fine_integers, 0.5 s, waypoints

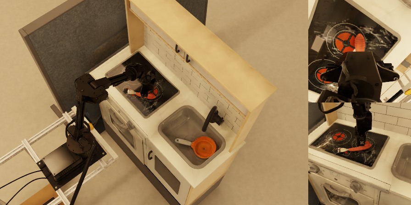R 325 25 47, 0 -1 -100, -82 -58 0, 32. Camera -107 -574 1390, 28 36 -89, 79 -62 0
32463,2524,4713,27820,-14445,101,3249

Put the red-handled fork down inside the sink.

32124,2876,1465,27823,-14296,-62,3318
